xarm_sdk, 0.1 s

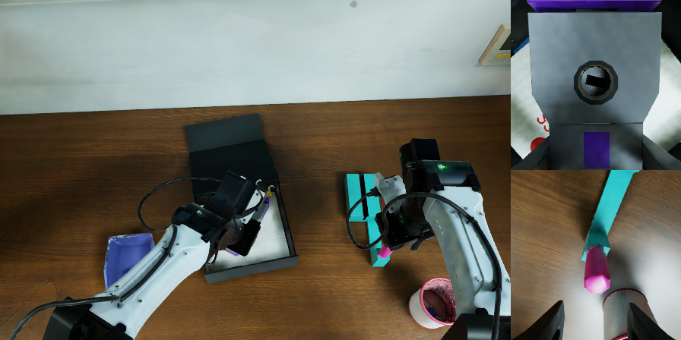R 320 -277 155, -1 -1 -100, 29 -96 1, 40. L 368 28 107, 32 -19 -93, -50 -87 0, 44. Camera 60 -7 941, 47 0 -88, -3 -100 -1
right.set_servo_cartesian([319.7, -276.9, 154.6, 179.4, 0.7, 16.7])
right.set_gripper_position(329)
left.set_servo_cartesian([367.6, 28.1, 107.1, 179.8, -22.0, -30.0])
left.set_gripper_position(364)

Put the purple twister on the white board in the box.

right.set_servo_cartesian([319.7, -277.0, 154.5, 179.4, 0.6, 16.6])
right.set_gripper_position(328)
left.set_servo_cartesian([357.5, 36.0, 76.4, 180.0, -18.4, -30.1])
left.set_gripper_position(274)
